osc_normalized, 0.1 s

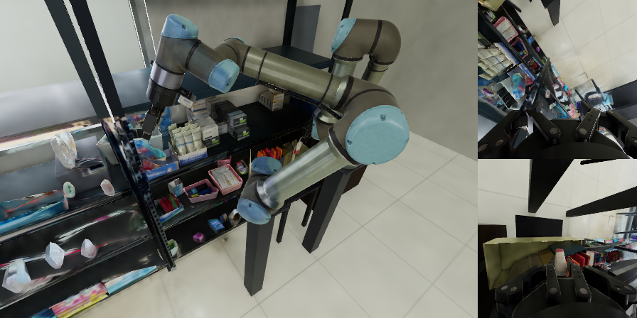R 286 -269 -30, 11 40 -91, -5 92 40, 30. L 155 621 409, 24 38 -89, -85 53 0, 88. Camera -482 711 785, 65 -42 -64, -54 -84 1

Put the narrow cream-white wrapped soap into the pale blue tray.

[-0.001, -0.078, 0.027, 0.055, -0.079, -0.044, 1.00, 0.000, 0.000, 0.000, 0.000, 0.000, 0.000, -1.00]
